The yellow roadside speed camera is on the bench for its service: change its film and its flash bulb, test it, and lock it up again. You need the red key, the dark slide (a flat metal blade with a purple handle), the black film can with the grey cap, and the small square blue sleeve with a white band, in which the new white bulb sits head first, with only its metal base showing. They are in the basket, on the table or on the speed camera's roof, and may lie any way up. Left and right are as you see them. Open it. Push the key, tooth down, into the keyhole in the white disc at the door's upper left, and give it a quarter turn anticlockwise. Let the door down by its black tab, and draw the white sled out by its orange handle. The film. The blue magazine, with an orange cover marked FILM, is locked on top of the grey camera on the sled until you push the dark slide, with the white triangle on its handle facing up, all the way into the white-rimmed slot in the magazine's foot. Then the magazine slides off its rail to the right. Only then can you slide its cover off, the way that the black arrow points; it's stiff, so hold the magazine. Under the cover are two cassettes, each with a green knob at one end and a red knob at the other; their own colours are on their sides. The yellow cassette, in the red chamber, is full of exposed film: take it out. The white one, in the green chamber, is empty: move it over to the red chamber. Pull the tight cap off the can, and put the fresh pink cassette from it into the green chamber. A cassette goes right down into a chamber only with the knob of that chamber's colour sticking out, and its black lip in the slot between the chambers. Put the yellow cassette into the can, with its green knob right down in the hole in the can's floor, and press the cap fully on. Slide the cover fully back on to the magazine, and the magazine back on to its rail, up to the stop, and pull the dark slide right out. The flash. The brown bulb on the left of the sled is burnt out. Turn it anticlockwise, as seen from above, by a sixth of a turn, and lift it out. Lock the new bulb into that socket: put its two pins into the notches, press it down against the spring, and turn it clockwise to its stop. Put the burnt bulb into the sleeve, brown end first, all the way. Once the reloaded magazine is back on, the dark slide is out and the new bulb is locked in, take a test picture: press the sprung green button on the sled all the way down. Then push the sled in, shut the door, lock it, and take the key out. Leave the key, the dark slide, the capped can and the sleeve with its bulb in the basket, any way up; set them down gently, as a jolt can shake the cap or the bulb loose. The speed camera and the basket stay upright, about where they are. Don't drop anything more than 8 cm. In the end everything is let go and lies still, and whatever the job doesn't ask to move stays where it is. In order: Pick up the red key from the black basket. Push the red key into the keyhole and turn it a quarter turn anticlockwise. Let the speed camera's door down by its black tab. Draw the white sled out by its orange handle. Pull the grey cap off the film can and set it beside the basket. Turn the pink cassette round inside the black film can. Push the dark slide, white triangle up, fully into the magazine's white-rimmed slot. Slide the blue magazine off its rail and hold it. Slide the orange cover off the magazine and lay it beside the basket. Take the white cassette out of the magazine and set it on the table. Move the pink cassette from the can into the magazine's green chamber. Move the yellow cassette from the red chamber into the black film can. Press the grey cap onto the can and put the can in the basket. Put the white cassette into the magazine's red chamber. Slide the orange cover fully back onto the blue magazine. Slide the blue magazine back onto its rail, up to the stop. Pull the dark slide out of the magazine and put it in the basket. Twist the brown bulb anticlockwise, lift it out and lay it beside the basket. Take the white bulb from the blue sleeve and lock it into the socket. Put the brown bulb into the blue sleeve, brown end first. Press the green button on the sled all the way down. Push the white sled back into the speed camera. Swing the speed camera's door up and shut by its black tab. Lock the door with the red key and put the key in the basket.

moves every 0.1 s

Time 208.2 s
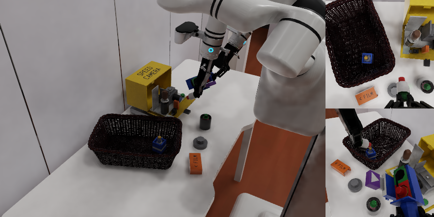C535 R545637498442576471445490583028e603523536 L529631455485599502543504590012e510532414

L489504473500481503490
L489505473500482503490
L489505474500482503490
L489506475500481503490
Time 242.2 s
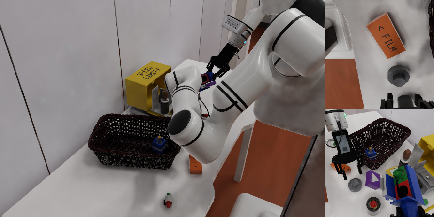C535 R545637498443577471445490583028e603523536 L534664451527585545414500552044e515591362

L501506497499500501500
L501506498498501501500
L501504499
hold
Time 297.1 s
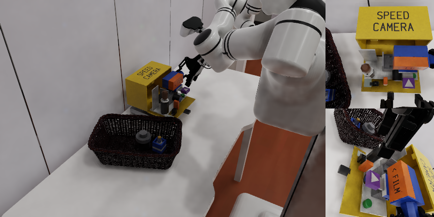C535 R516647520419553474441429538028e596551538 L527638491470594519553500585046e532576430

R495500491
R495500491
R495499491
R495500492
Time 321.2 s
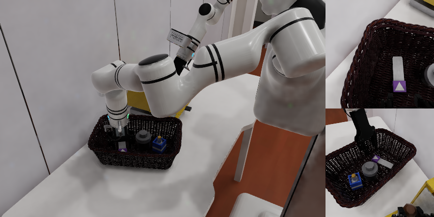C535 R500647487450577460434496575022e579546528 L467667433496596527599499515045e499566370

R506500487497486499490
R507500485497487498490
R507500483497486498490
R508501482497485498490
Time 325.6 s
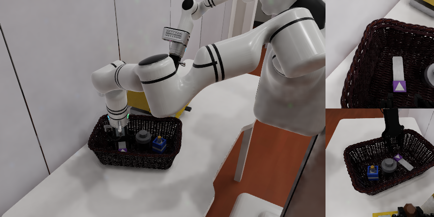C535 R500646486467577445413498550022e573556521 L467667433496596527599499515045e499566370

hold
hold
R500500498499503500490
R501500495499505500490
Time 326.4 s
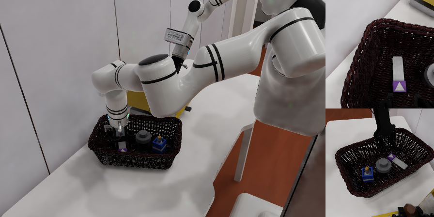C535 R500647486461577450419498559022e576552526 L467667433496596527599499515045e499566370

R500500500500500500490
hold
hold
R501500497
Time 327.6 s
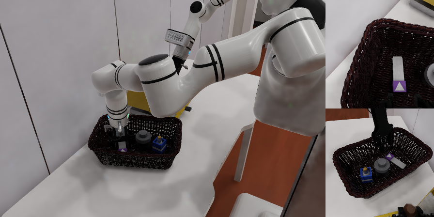C535 R500648486459577451421497561022e577552526 L467667433496596527599499515045e499566370

R505499486497499499490
R505499486497499498490
R505499486497498498490
R505499486497498499490
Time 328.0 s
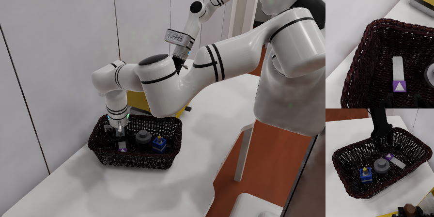C535 R500648486459577451421498562022e577552526 L467667433496596527599499515045e499566370

R505499486497498499490
R505499486497498499490
R505499486497498499490
R506499489497497499490
R506499492498497499490
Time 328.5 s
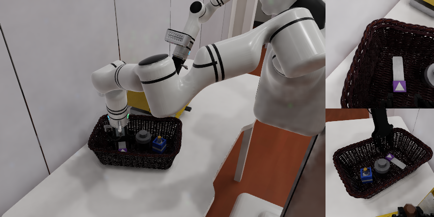C535 R500648486459577451421497561022e577552526 L467667433496596527599499515045e499566370

R506499494498497499490
R506500497498497499490
R506501497
R507502496499495499490
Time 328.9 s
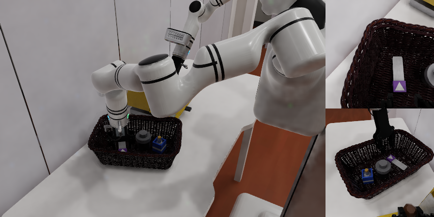C535 R500647486460576449419498559022e577553526 L467667433496596527599499515045e499566370

R508502496500492499490
R509502495500491498490
R509502494500490498490
R510502494499490498490
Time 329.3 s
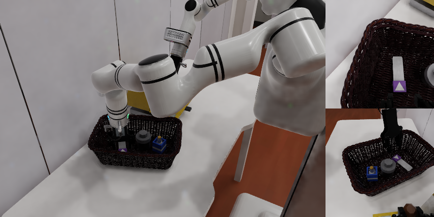C535 R501647486466576445414498551022e574556523 L467667433496596527599499515045e499566370

R510502494499490498490
R510503494500493498490
R509503494500496498490
R509503494500497498490
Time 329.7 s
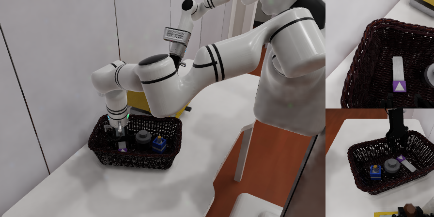C535 R501646485469576443411498546022e572558521 L467667433496596527599499515045e499566370

R509503494
R508503495
R508503495
R508503495
R508503495
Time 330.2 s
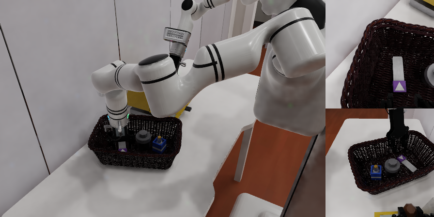C535 R501646485469576443411498545022e572558520 L467667433496596527599499515045e499566370

R508503495
R506503496
R503502497499499499490
R501501498
R500500499
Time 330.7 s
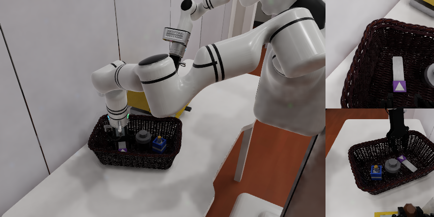C535 R501647485470576443411499545022e572559519 L467667433496596527599499515045e499566370

R500497499
R500495499
R500495499
R500494499
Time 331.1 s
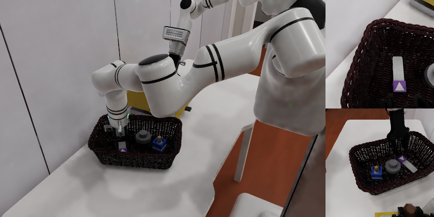C535 R501645485470576442411499545022e571559519 L467667433496596527599499515045e499566370

R500493499
R500494499
R500497499
hold
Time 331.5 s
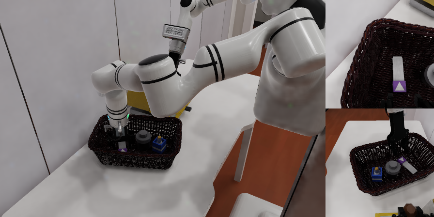C535 R501644485470576442411499545022e572557520 L467667433496596527599499515045e499566370

hold
hold
R500486499500501498490 L511495499504507500481
R500474499499503497490 L522491499508513499481
R501479501497507494490 L524491496509513498488
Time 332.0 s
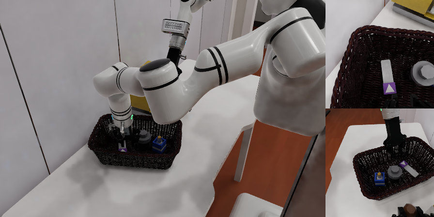C535 R502638484472576441412504548022e572553521 L473664434501594535600498502027e500566364

R501490505496512490490 L522492497509513498500
R504496501495513487490 L523494499509513498500
R503496499495514488490 L523496500509513497500
R504498497495513488490 L522498501509513497500
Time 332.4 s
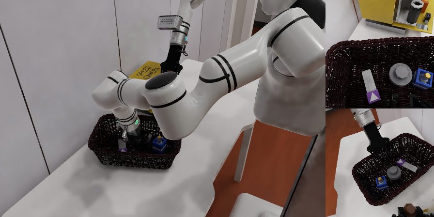C535 R504635483475576440426524563022e572550521 L482661434511588546598498480027e504569357

R504498498496513488490 L522499503510513497500
R504499498496513488490 L523501504509513496500
R504500497495513488490 L522502504509513496500
R505501496495514488490 L522501506509514497500
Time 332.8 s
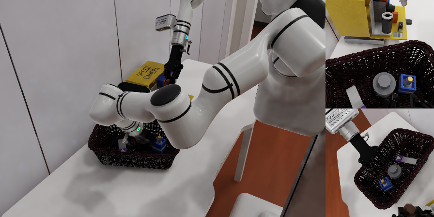C535 R506635481478576439446542573022e572549521 L490661435524581553591499459027e506575357

R506502494495514488490 L523502506508514497500
R506503495496513488490 L515501505505508497500
R505504495496514488490 L506500503502502498500
R506504493496514488490 L500499502
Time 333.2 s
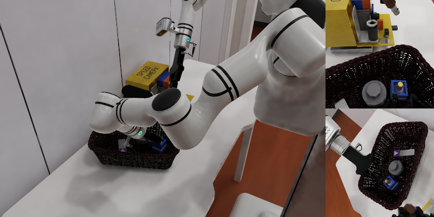C535 R510636477480576438471556578022e572548522 L495662436532577555587500451027e507578359

R507505493496513488490
R507506493496513489490
R508508491496514488490
R508509491496514488490
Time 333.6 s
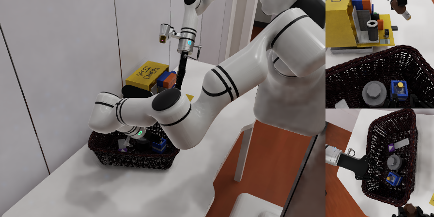C535 R514639472481575436498564576022e573547523 L495662436532577555587500451027e506578359

R508509491496514488490
R509510490495514487490
R510512490495513488490
R511514488496513487490
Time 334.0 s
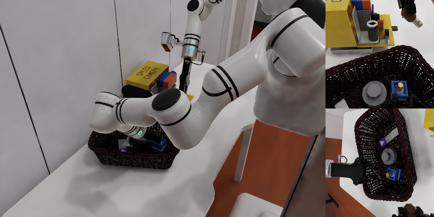C535 R518643467483574434525568569022e573548523 L495662436532577555587500451027e506578359

R511514487496514487490
R509513487496514488490
R510514487495514487490
R510514488495513487490
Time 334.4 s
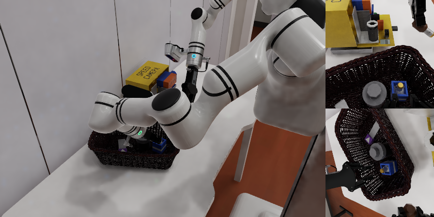C535 R522647461484572433551565557022e573549522 L495662436532577555587500451027e506578359

R511515488495513487490
R510515488495514487490
R510515488496514487490
R510515488496513487490
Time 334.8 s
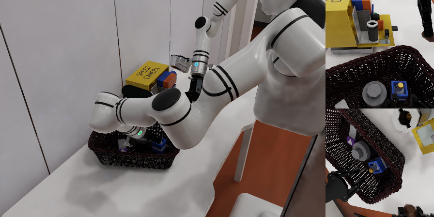C535 R526653456484570431573556540022e573553522 L495662436532577555587500451027e506578359

R509515488495513487490
R509516489495514487490
R510516489495514487490
R510516489495514487490
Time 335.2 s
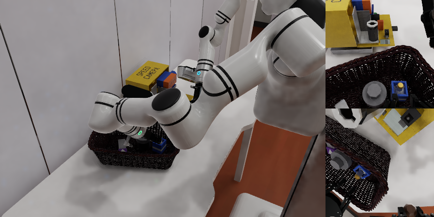C535 R530657451483568429587545522022e573557521 L495662436532577555587500451027e506578359

R509517489496514487490
R509517489496514487490
R509517489495513487490
R509517490495513487490
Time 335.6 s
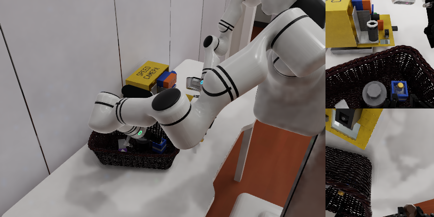C535 R534664445482566427597525499022e574564520 L495662436532577555587500451027e506578359

R508517490496514487490
R508518491496514487490
R509518490495514487490
R506519494497511490490
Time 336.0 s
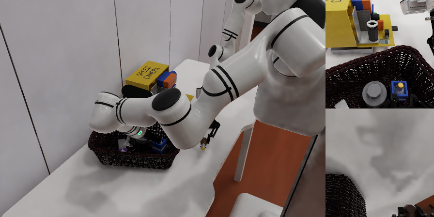C535 R537670441479564426597507479022e575570518 L495662436532577555587500451027e506578359

R504518497498506494490
R502515499499504496490
R503512498499503497490
R502509498500502498490
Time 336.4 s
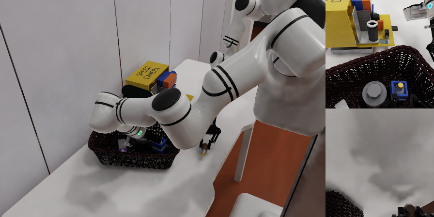C535 R537675439479564426596501473022e576575516 L495662436532577555587500451027e506578359

R501509501
R501509502
R501509502
R501509501
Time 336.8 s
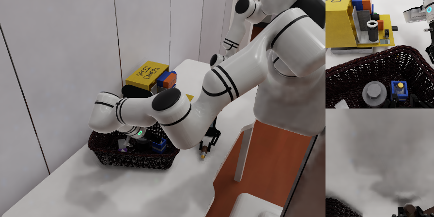C535 R537677439479564426596500473022e577577515 L495662436532577555587500451027e506578359

R501508502
R502505501500501499515
R501503501500501500515
R500503502501500500513
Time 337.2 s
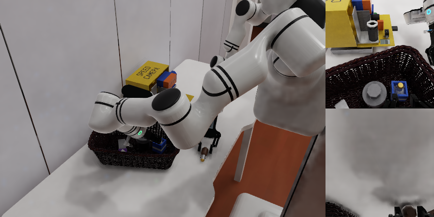C535 R538679439479564426596500472034e577579514 L495662436532577555587500451027e506578359

R500502502
R500502502
R500502502
hold
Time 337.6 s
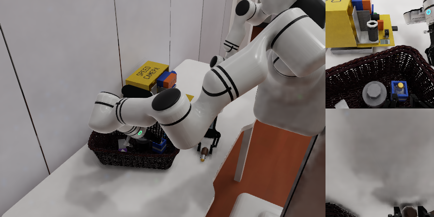C535 R538679439479564426596500472035e577578514 L495662436532577555587500451027e506578359

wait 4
R502494506
R503488511
R500490510
R499490508
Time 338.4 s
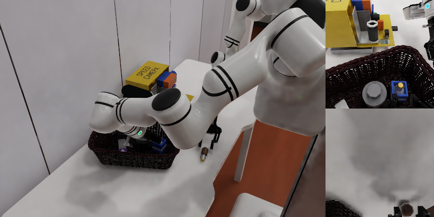C535 R539677443479565427596500472035e577576517 L495662436532577555587500451027e506578359

R501489506
R500489506
R499491505
R500492504
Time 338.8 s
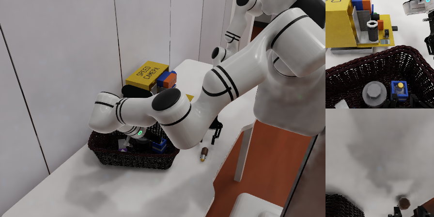C535 R540673445479565427596500472035e578572520 L495662436532577555587500451027e506578359

R500493504
R500493503
R499493503
R499494502
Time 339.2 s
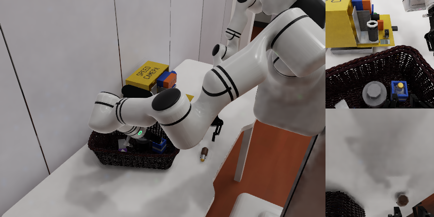C535 R540670447479565427596500472035e578570522 L495662436532577555587500451027e506578359

R499496501
R499498499
R499498499
R499498499
R499498499
